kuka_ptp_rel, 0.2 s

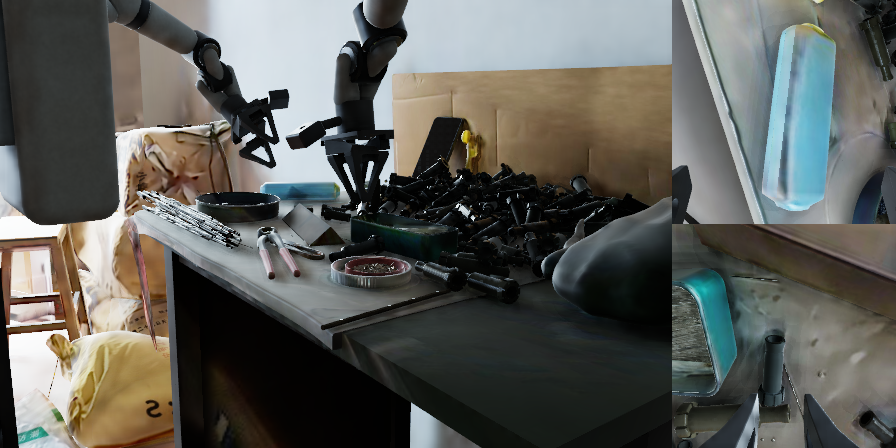R joints -64 14 -82 -76 -36 -29 -70, 404 6 57, -1 -15 -99, 1 99 -15, 21. L joints -37 58 -36 -60 53 37 -64, 471 383 88, 30 -68 -67, -34 -73 59, 89. Camera -178 -750 210, 57 80 -20, 82 -58 0

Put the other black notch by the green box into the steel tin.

R: PTP_REL {A1 0.50, A2 -0.27, A3 -0.07, A4 0.78, A5 -0.77, A6 -0.17, A7 0.56}
